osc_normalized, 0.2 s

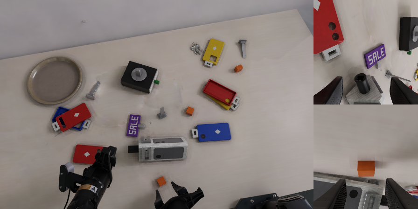R 129 -19 47, 63 15 -76, -24 97 0, 44. L 249 124 103, 66 -29 -69, 57 -40 72, 55. Camera 116 11 764, 37 -8 -92, -21 -98 0

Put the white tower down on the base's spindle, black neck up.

[0.000, 0.000, 0.000, 0.000, 0.000, 0.000, 0.10, -0.019, -0.081, -0.051, -0.064, 0.037, 0.101, -0.08]
